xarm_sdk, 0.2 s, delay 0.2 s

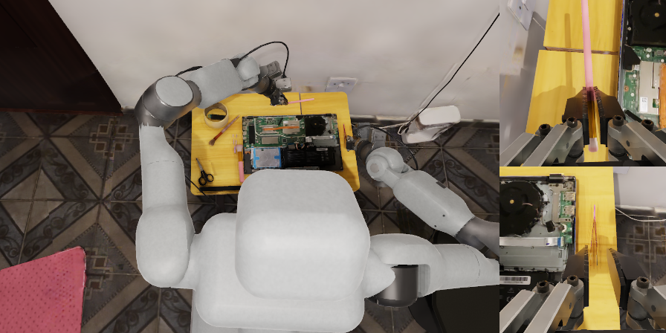R 469 -280 75, 57 6 -82, 9 -100 0, 20. L 605 -50 56, 11 -48 -87, -98 -22 0, 6. Camera -36 53 1285, 30 1 -95, 5 -100 0
right.set_servo_cartesian([469.5, -279.8, 75.3, -179.7, -34.8, 5.1])
right.set_gripper_position(166)
left.set_servo_cartesian([605.3, -50.1, 56.4, 179.8, -29.7, -77.1])
left.set_gripper_position(52)

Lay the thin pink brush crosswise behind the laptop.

right.set_gripper_position(168)
left.set_servo_cartesian([615.5, -51.0, 31.7, 179.9, -29.9, -80.6])
left.set_gripper_position(0)
